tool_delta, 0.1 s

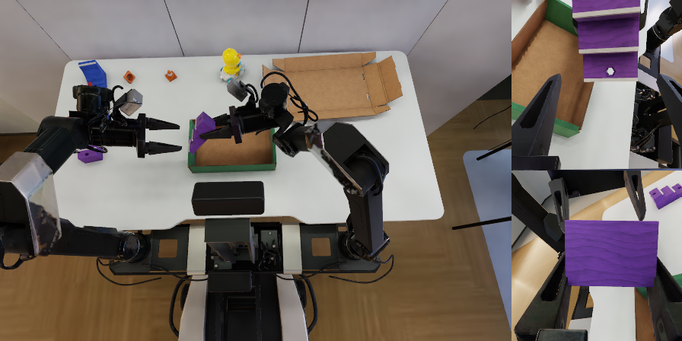R -121 617 305, -98 4 -20, -14 59 80, 54. L -195 617 286, 93 35 10, 26 -43 -87, 79. Camera 820, 0 95 31, 100 0 0

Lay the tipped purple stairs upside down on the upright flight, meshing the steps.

R499507496495499517458 L497502497515496511501
